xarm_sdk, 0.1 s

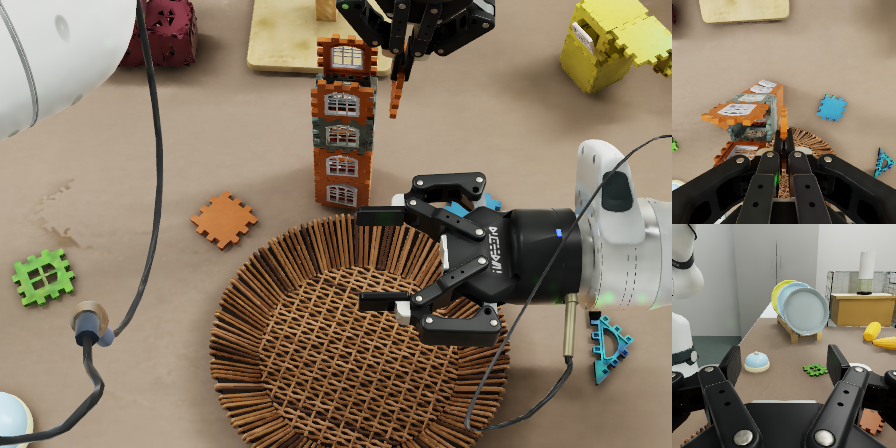R 362 -5 186, -5 100 1, 100 5 0, 72. L 546 -33 198, 0 10 -100, -6 -99 -10, 6. Camera -7 2 867, 50 2 -86, 4 -100 0
right.set_servo_cartesian([361.8, -5.0, 185.7, 19.5, -89.7, -106.6])
right.set_gripper_position(696)
left.set_servo_cartesian([546.0, -33.3, 197.9, -174.3, 0.1, -3.2])
left.set_gripper_position(57)

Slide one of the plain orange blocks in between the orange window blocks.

right.set_servo_cartesian([361.7, -5.1, 185.9, 18.7, -89.8, -105.8])
right.set_gripper_position(699)
left.set_servo_cartesian([545.5, -25.6, 196.7, -174.8, -0.9, -3.1])
left.set_gripper_position(2)
